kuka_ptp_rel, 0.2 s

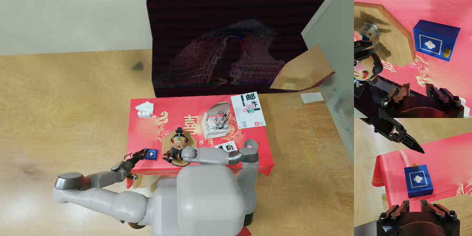R joints -16 63 -64 95 50 -32 2, 334 152 124, 13 62 -77, 96 -27 -5, 20. L joints -2 -18 102 -98 75 29 -14, 389 273 151, 68 -48 -56, 21 85 -48, 31. Camera 37 33 1491, 41 0 -91, -3 -100 -2

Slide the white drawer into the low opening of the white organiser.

R: PTP_REL {A1 0.90, A2 -2.61, A3 -0.31, A4 2.36, A5 0.07, A6 -1.31, A7 -0.42}
R: GRIP(18.5)
L: PTP_REL {A1 0.38, A2 0.19, A3 -0.44, A4 -0.17, A5 0.31, A6 -0.09, A7 0.18}
